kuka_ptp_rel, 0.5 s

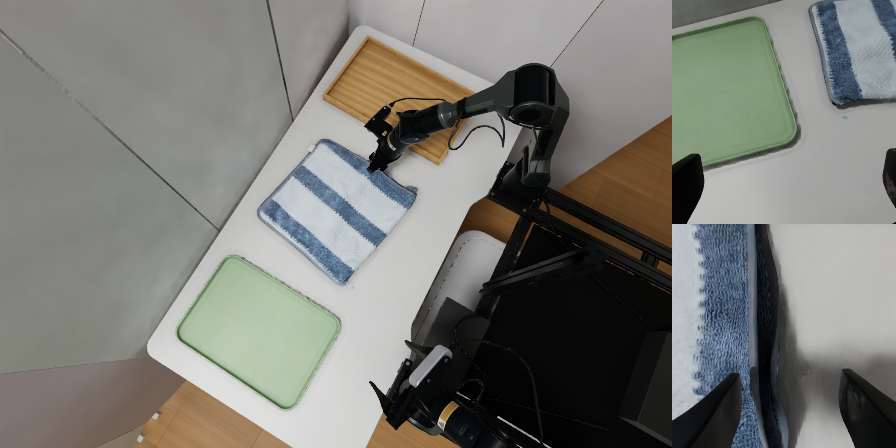R joints 21 109 -58 -11 31 41, 356 -194 58, 24 2 -97, -20 -98 -7, 53. L joints -2 2 -29 -8 70 14, 96 279 257, 77 -15 -62, -25 -97 -7, 100. Camera 221 282 1088, 14 -23 -96, -87 -50 0

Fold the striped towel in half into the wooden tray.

R: PTP_REL {A1 0.09, A2 1.67, A3 -0.66, A4 -0.39, A5 -0.94, A6 0.57}
R: GRIP(50.2)
